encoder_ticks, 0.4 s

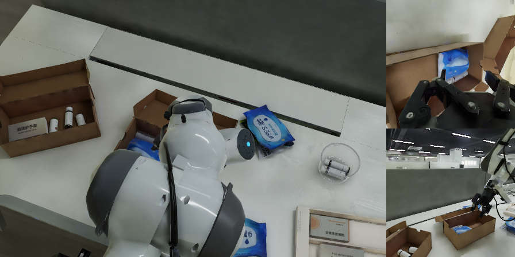R joints -34 20 33 -137 57 142 -44, 483 110 137, 5 66 -75, 14 74 66, 75. Camera -11 -160 1253, 47 17 -86, 34 -94 0
1667,2273,2420,485,2699,3660,1551,75

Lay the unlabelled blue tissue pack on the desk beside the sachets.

1669,2298,2418,510,2701,3661,1555,75
